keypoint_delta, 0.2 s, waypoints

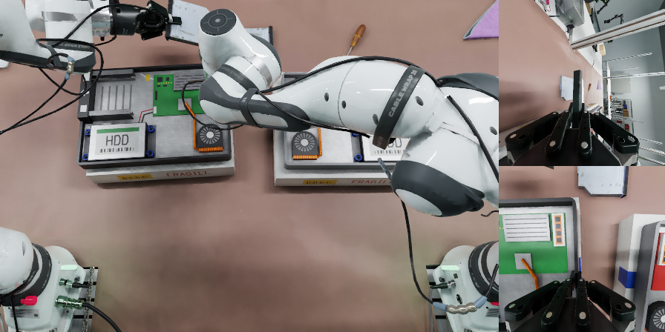R -62 943 515, 1 100 0, 100 -1 6, 8. L -204 863 741, 88 40 26, 41 -91 1, 18. Camera 1042, 0 94 35, 100 0 0

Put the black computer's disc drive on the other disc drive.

R501500499506500502490500501 L591521535494505506511473506
